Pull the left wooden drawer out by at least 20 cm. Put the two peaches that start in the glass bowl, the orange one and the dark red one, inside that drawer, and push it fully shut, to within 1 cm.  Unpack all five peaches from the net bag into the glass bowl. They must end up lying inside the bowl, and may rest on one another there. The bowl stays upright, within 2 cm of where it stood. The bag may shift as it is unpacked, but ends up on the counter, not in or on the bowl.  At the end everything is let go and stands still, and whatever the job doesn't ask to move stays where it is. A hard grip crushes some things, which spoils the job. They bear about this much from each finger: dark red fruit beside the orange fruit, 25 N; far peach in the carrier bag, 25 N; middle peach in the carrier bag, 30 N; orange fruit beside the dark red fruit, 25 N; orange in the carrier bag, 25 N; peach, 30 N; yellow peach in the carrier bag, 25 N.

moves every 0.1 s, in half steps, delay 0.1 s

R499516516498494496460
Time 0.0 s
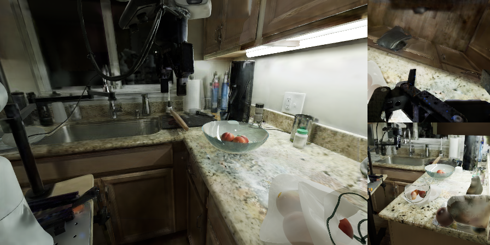C518 R495517345499600496448503586088e393431288

R497534531496486491460
R493570567493472481460
R490600593489458472460
R489622610485450467460
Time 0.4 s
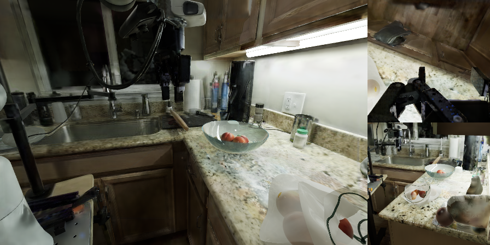C518 R494522351504600495442507581061e394431289

R488632616487448465469
R491636615487448465478
R493636614487450465488
R497638617487450468500
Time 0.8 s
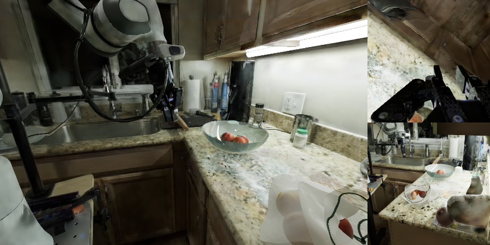C518 R491543370527596491424527559024e401429298

R498640618489450469500
R504638612489452472500
R506608587495466482500
R509602589497468486500
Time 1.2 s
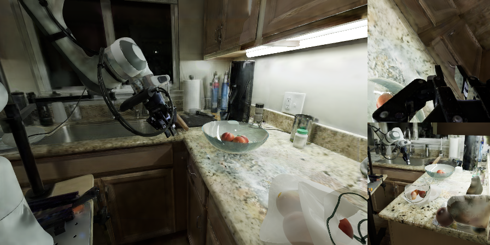C518 R489562383546589492418545535024e415429311

R515572574499476490500
R516590586498470485500
R518614595495464478500
R521640601491458473500
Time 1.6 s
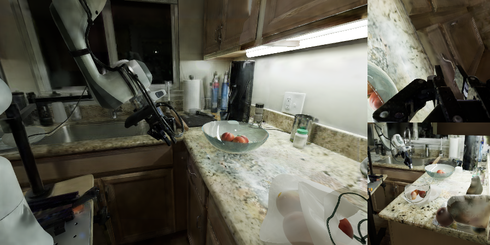C518 R490572391553585498418552522024e429432320

R519662607489454472500
R526676604491454470500
R533682593491454470500
R536656570492462476500
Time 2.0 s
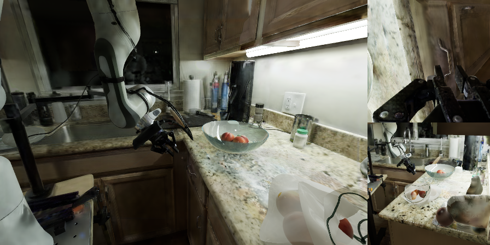C518 R492595405566574510426567495024e450447336

R534628550494472480500
R530576535497484486500
R523534527499492490500
R519506522503496492500
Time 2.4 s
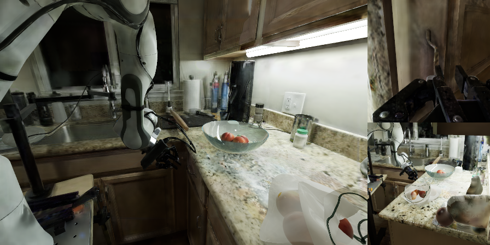C518 R494612409569571515431571484024e460460346

R515492517503498492500
R513490513502498494500
R511492509
R509494508
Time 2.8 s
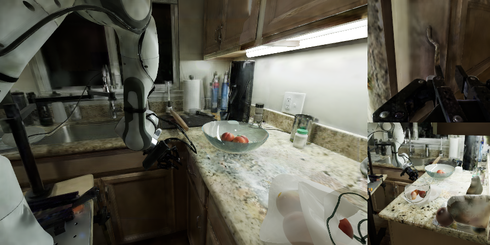C518 R495612410570570516432572484024e460462347

R507496504
R504498500
R501498498
hold
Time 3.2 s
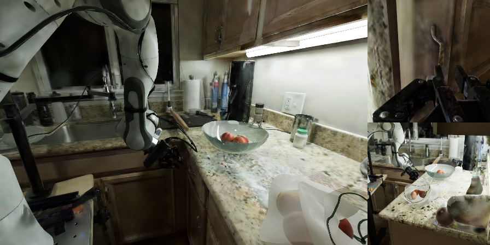C518 R497611411571568516433573484024e460462348

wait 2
R508510503
R519520507
R535538513
R546554517
R549566520
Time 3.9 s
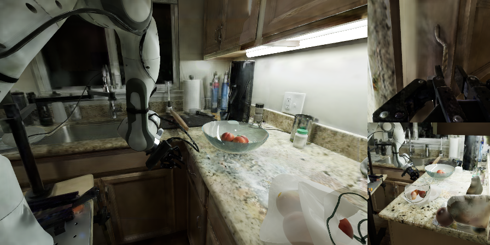C518 R501613412572567517435574484024e462464348

R548570521
R538564519
R530554517501500506500
R516540512500500507500
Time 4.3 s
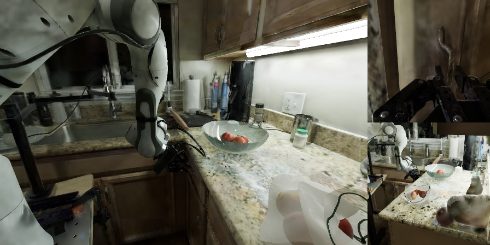C518 R507619413573566516435575485024e465470350

R508528510500498507500
R502520508500498507500
R498516506500498507500
R498514503500498507500
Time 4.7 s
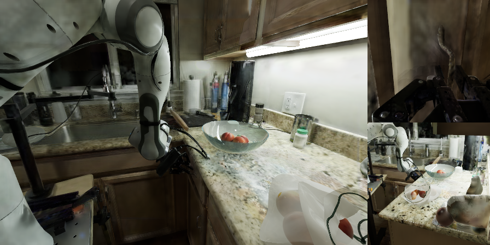C518 R509622414573566517435575485024e466474351

R498514503500498507500
R499512502500500504475
R501510498500500504475
R501508498498500503478
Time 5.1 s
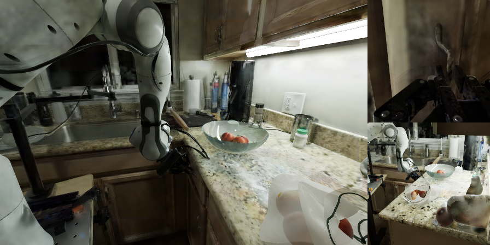C518 R509623415572568517434574485012e467474351

R501504498499500502488
R487504494499500502489
R474504493499500502489
R451502488499500502489
R429502481
R390502472
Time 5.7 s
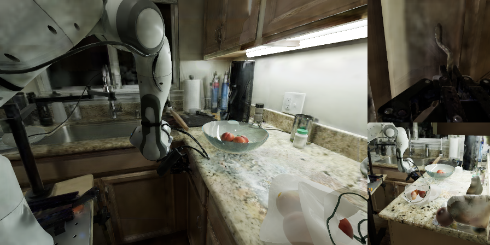C518 R508623415571568517434573485011e466474351

R355502464
R330502458498500503490
R318502455497500508490
R313502454496500510490
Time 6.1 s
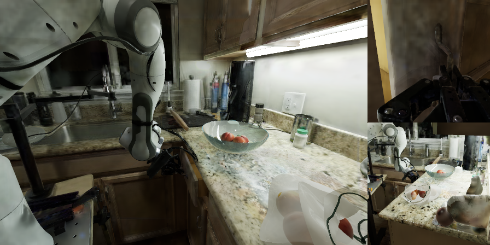C518 R493623411571568517433573485011e463471353

R315502455497500512490
R319502456497500512490
R324502456497500512490
R330502458498500511490
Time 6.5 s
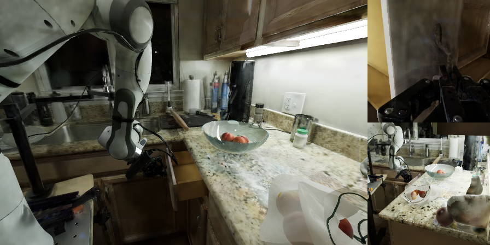C518 R474623407568572516430570484011e458469355

R336502459498500511490
R362502467497500508490
R390502472498500506490
R426502481
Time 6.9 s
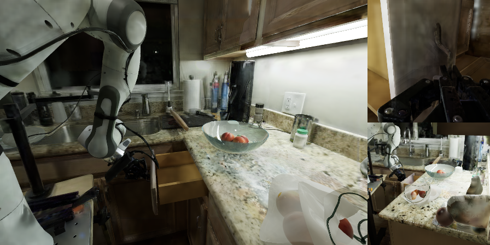C518 R453623402564575515427566483010e453467358

R454502487
R472502492
R478502493
R478502493
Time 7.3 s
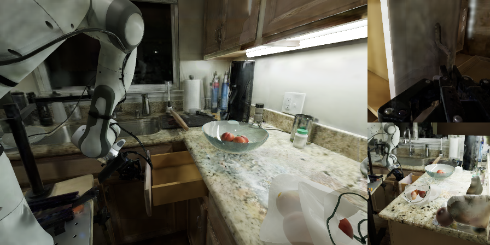C518 R450623401564576515426566483010e451467359

R478502493
R478502493
R478502493
R478502493
R478502493
R478502493
R478502493
R478502493
R482500495500500500516
R486498496500500500516
R475484494500500500516
R470470491500502500507
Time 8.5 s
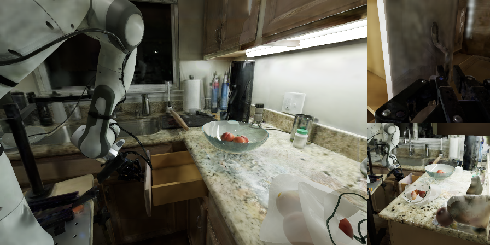C518 R449623402563576516426565483022e451467359

R466450486
R461436480
R463406476491502511500
R471384474482502524500
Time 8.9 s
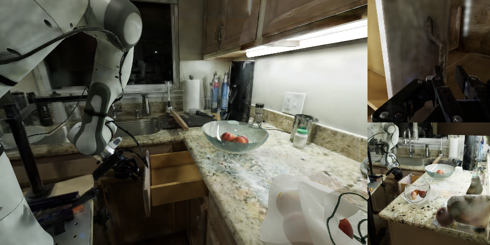C518 R443621402561578515424563484026e450464357

R496354476474502540540
R528338478471502545540
R542366475480500532540
R560370472483498527540
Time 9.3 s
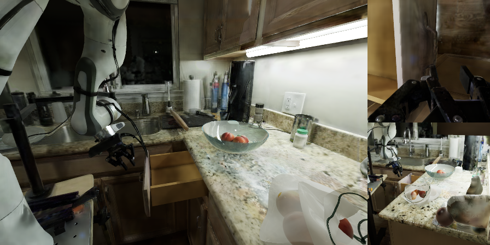C518 R439602404538592503410538480046e447449343

R545408463488498516540
R546404465485498519532
R542418468489498514523
R558410473486498517514
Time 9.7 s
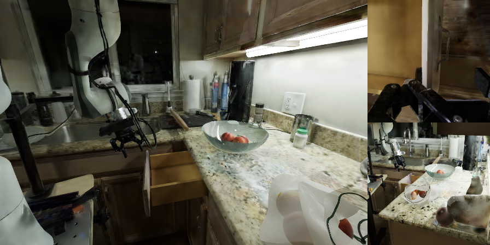C518 R444589404525597498405524479083e441439330

R556424472489498514505
R571414474485498519500
R559432474489498514500
R584420480485498519500
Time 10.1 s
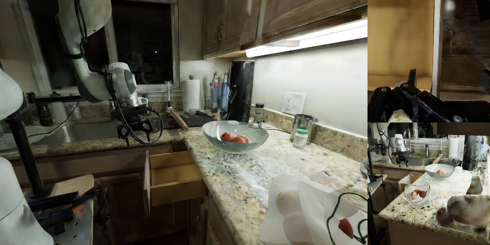C518 R452577405513599495403511479088e435434323

R603412483483498523500
R629410492485496519500
R644412502494494513500
R649432505497494508500
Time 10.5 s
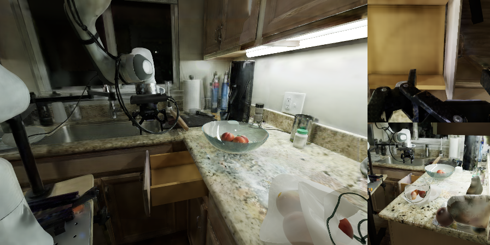C518 R472564407506600492403504477088e434433320

R648450507500494507500
R647472511501492510500
R654486515501492510500
R659502519501492510500
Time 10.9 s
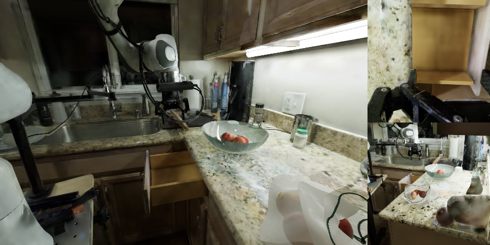C518 R493556409507600496403506476088e441434318

R660510521502492511500
R659516526504492509500
R658516532504490509500
R657516534502490508500
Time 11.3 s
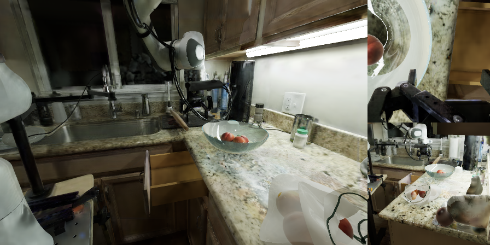C518 R522556412506600502404506473088e459444318

R657514536502490508500
R656526538502490508500
R656536538503490507500
R617552532501492506500
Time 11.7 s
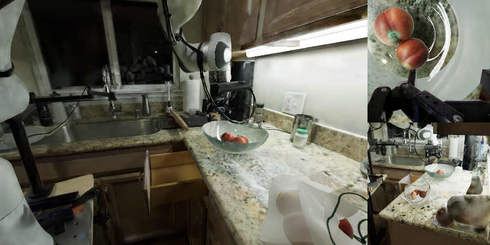C518 R544557416505600506405507471088e471455321

R578564526498492506500
R535550520497494505500
R510528514495494504500
R497504508493494503500
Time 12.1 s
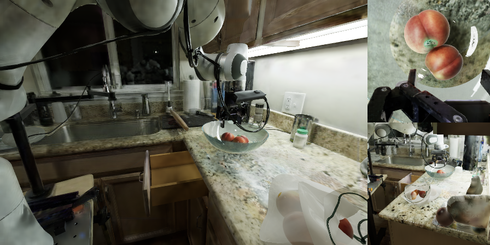C518 R557566419503600509405506470088e479467325

R494492501493494503500
R492490497492494502500
R492492495492496502500
R490496496494496501500
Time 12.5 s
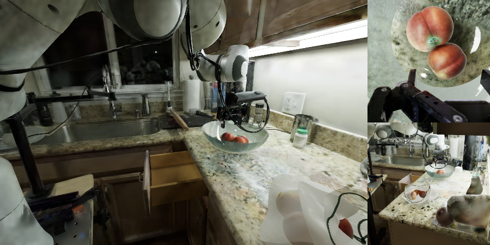C518 R557565420502600508405505469088e480469326

R495500497
R496500495
R499500494
R500498496
